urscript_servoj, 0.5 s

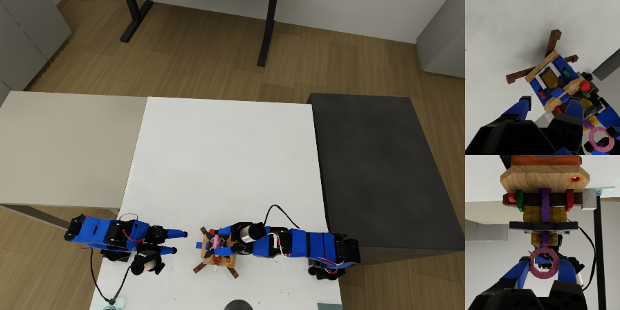R joints 14 -9 -1 33 92, 2 8 210, 2 92 -40, -100 3 1, 34. L joints -3 -66 47 61 50, -6 122 144, -4 -73 -68, 71 -51 49, 45. Camera -90 -19 824, 47 2 -88, 8 -100 2
servoj([0.2393, -0.1540, -0.0093, 0.5832, 1.6118]) # right
rq_move(178) # right
servoj([-0.0610, -1.1487, 0.8279, 1.0682, 0.8783]) # left
rq_move(153) # left

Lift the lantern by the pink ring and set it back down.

servoj([0.2393, -0.1620, -0.0210, 0.5757, 1.6118]) # right
rq_move(255) # right
servoj([-0.0610, -1.1617, 0.8253, 1.0685, 0.8785]) # left
rq_move(152) # left
